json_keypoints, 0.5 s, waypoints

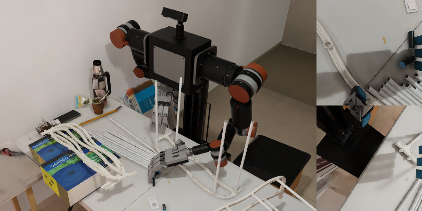R 43 -25 101, -23 -8 -97, -97 8 22, 142, tips -102 -34 149, -166 -203 125, -134 -219 125, -105 -236 124. L 353 261 42, -15 14 -98, 95 -25 -18, 141, tips -104 37 147, -154 200 130, -125 218 128, -94 234 127. Camera 1417 1106 1380, -62 -55 -56, -67 75 0
{"right": {"points": [70.1, -15.6, 217.1, 121.3, -31.6, 82.7, -36.0, -19.0, 118.7], "thumb": [-101.8, -34.1, 149.3], "index": [-166.0, -203.3, 124.9], "middle": [-134.5, -218.6, 125.1], "ring": [-104.5, -235.7, 123.6]}, "left": {"points": [370.2, 244.4, 159.9, 429.3, 241.0, 28.0, 276.0, 281.2, 56.7], "thumb": [-104.3, 36.9, 146.8], "index": [-154.0, 200.1, 129.9], "middle": [-125.0, 218.5, 128.0], "ring": [-94.1, 233.7, 127.3]}}

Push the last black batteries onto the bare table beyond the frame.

{"right": {"points": [70.1, -15.6, 217.1, 121.2, -31.5, 82.6, -36.0, -18.9, 118.8], "thumb": [-101.8, -34.5, 149.2], "index": [-165.8, -203.0, 125.1], "middle": [-134.8, -219.1, 124.7], "ring": [-104.7, -235.9, 123.4]}, "left": {"points": [361.2, 271.7, 160.3, 421.1, 271.1, 28.4, 264.7, 303.6, 57.1], "thumb": [-104.2, 37.4, 146.7], "index": [-153.8, 199.8, 130.1], "middle": [-124.9, 218.4, 128.1], "ring": [-93.9, 233.3, 127.5]}}
